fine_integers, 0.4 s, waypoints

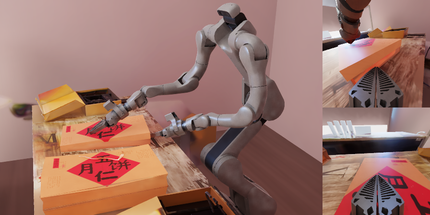R 689 -312 68, 83 -11 -54, -13 -99 0, 0. L 354 -246 20, 62 -65 -43, -76 -64 -13, 0. Base. Camera 982 1627 919, -33 -88 -34, -94 35 0
68935,-31158,6834,26983,-1698,14722,0,35397,-24628,1975,21327,-10991,14271,0,0,0,0

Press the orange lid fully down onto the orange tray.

68578,-31345,6562,26987,-1738,14648,0,35397,-24628,1975,21327,-10991,14271,0,-23,12,3
